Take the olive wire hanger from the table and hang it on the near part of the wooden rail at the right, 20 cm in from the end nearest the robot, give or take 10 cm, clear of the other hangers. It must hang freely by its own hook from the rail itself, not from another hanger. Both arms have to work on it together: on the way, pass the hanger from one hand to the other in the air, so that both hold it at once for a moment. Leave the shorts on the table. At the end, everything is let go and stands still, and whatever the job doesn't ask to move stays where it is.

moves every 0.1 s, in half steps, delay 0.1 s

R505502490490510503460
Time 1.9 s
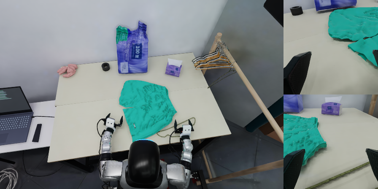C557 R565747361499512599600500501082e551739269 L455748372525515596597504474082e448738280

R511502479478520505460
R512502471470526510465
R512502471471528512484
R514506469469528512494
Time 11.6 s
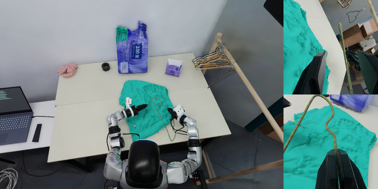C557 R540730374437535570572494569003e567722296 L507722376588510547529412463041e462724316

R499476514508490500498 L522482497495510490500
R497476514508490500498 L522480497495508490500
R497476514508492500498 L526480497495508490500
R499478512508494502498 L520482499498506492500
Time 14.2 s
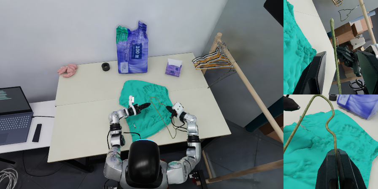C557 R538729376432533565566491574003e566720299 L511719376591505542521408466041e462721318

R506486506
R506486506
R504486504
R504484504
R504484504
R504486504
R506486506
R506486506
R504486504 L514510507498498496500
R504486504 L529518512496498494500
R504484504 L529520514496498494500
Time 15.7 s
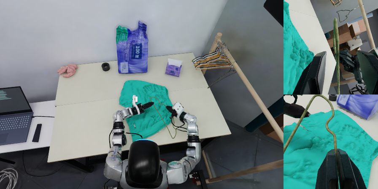C557 R538729376432533565566491574003e566720299 L517721378591502542518407467041e465720319

R504484504 L519508509
R506486506 L514506507
R506486506 L512506505500500500494
R506486506 L514504505500500498494
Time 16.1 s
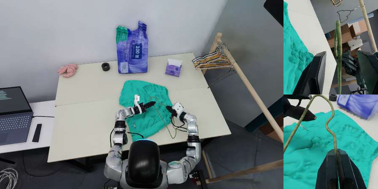C557 R538729376432533565566491574003e566720299 L520721380591502542518407467039e466718320

R504486504 L508504504500500500462
R504484504 L502504500500500500465
R504484504 L500504498500500500479
R504488504
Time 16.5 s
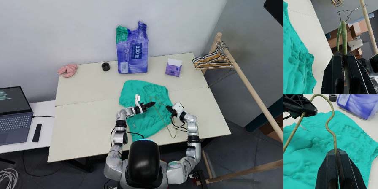C557 R538728376431533565566491574003e566720299 L521722380591503542518407468003e467718321

R506488506
R506488506
R506488506
R506488506
R506488506
R506488506
R506488506
R506488506
R506486506
R506486506
R506488506
R504488506
R504488506
R504488506
R504488506
R504488506
R506490504
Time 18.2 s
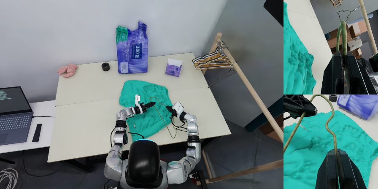C557 R538728376431533565566491574003e566720299 L521722380591502542517407467003e467718320

R504492504
R504492504
R504494504
R504494502
R504494502
R502494502
R502494504502500500518
R502494502502500500518
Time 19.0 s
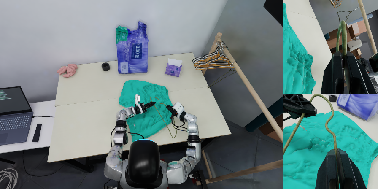C557 R538728376431532565566491574007e566720300 L521722380591502542517407467003e467718320

R502494502502500500513
L496494506
L496494506
L496496504
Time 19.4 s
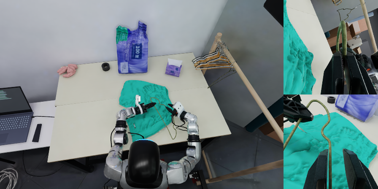C557 R538727377432531566567490574020e566720300 L522723379591503541517407468003e467718320

L498496504
R505478478499504510500 L492490502504498494498
R508456458499508520500 L486484499507498488498
R507444452499510526500 L484480499509498483498
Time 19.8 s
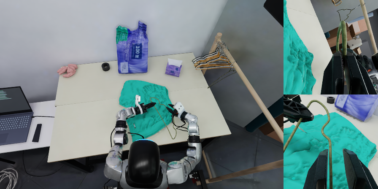C557 R540725374433529568569493572020e567720297 L521722379591501541515407468003e467719320

R501444444502510530500 L482472499511498481498
R501450436502510534500 L480470499513498479498
R499462446503508528500 L484476499509498483498
R495472440504508530500 L484476499511498481498
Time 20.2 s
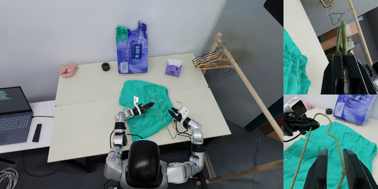C557 R541717364433517572574505567020e569725287 L518719378590489541506407463003e466721318

R496486430504510534500 L484474497511498479498
R495492442501506526500 L484480499509498483498
R499488442503506528500 L484478499511498483498
R500494432504508532500 L482476499511496481498
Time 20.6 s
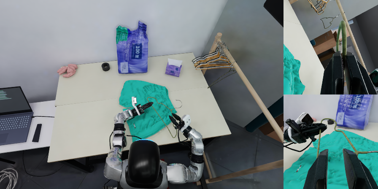C557 R541715355436505576576516563020e565730276 L516716377589479541497409459003e465722317

R499500442501506526500 L486482499509496483498
R501492442505506526500 L486480499509498483498
R504496434506506532500 L486474497511498479498
R503502446501504526500 L488482499509498483498
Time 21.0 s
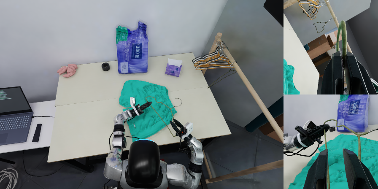C557 R542716344441493580576530558020e560734266 L514713377586468540488412455003e465723316

R503496444505502526500 L486482499509498481498
R506498434506502532500 L486480499511498479498
R514504421504506542500 L484478497511498477498
R514498427506504538500 L486480497511498479498
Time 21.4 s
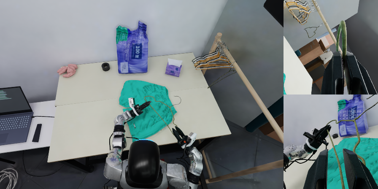C557 R544716333447481582571542556020e552734255 L512710376581456539479416450003e465724316

R509498445505502528500 L490484497507498484498
R512500457506500532500 L490482499509498481498
R516504467504502536500 L488478497511498479498
R515506475502502530500 L490484501507498484498
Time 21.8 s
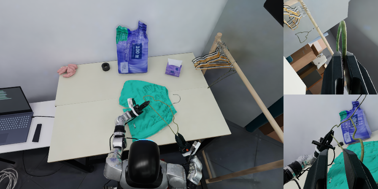C557 R546716326452470582565550557020e545734249 L511708375577448537472420447003e465724316

R516504491502502530520 L492482498509498483498
R516504501502502532520 L492480498509498483498
R514506505500500532512 L492480498509498485498
R510506505497498528500 L492482500507498488498
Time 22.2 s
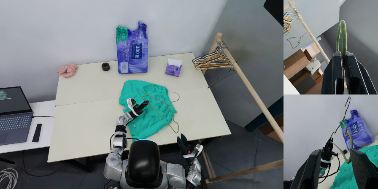C557 R550715325459460582558558557039e543734249 L509706375571439535465426443003e466723316

R510504505497498526500 L494484500507498488498
R510504505499498526500 L494484500507498488498
R510504503499498526500 L494484500507500488498
R506506502499498522500 L494488500505500490498
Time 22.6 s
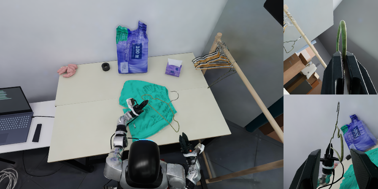C557 R553715327465454582549565558040e543735251 L508703375566433533459431440003e466722317

R500506500497498514500 L496494500504500494498
R496506498496498508500 L496498500
R494506496496498506500 L500496500
R494506496498498506500 L500496500
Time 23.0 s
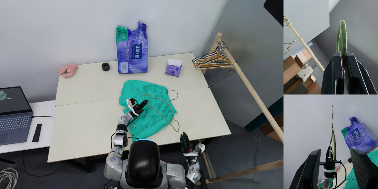C557 R554715327468453582547567557040e543736251 L508703375564430532457432440003e467721318

R494504496498498506500 L500496500
R494504496 L500496500
R494504496 L500496500
R494504496 L500496500
R494504496 L500496500
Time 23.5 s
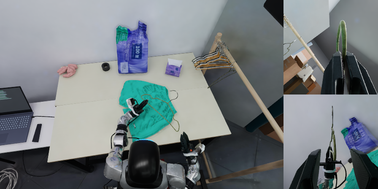C557 R554715327468452582546568557040e542736251 L508703375564430532457433440003e467721318

R494504496 L500496500
R496502498 L500496500
L500496500
L500496500
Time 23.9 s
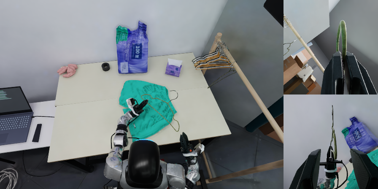C557 R553715327468452582545569557040e542736251 L508703375564430532457433440003e467721318

L500496500
L500496500
L500496500
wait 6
R495492516496498500500
R488482535492496502500
R482474545492496502500
R482476543494496504500
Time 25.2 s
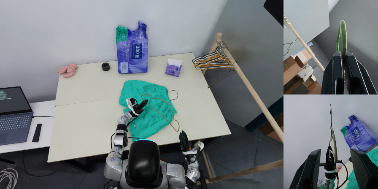C557 R551713332468455583543571555040e543737253 L508703375564430532457433439003e467721318

R488484531
R489486527
R491488522
R491486522
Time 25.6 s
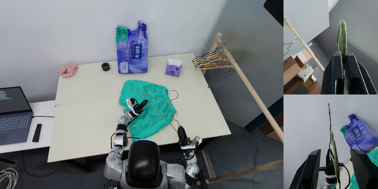C557 R550711337467456584542573554040e545738257 L508703375564430532457433439003e467721318

R491490519
R491490517
R493492512
R495492512502500500495
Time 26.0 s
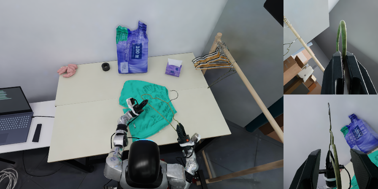C557 R549710339467457584542573554040e545739260 L508703375564430532457433439003e467721318

R495492512502500500495
R496494508502500500462
R500498502500500498465
R502498500502500498479
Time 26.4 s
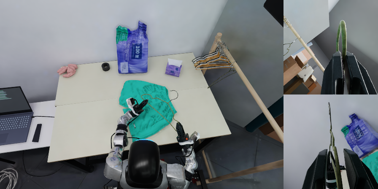C557 R548709341467456584542573554005e545739261 L508703375564430532457433439004e467721318

hold
hold
hold
L500500502500498502528
L500500502500498502528
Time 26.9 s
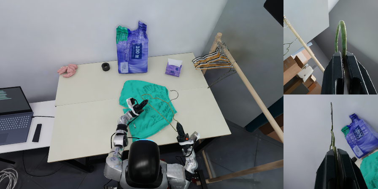C557 R548709341467456583542572555005e545739261 L508702375564430532457433439007e467721318

L500500500500500500520
hold
L500504500
hold
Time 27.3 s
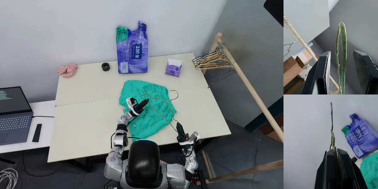C557 R548709341466456583542572555005e545739261 L508702375564430532458433438030e467721318

hold
R514500495498508498496 L481522491498500500540
R530500492498512494496 L465540482498500500540
R555498483495522490496 L455544480501494510539
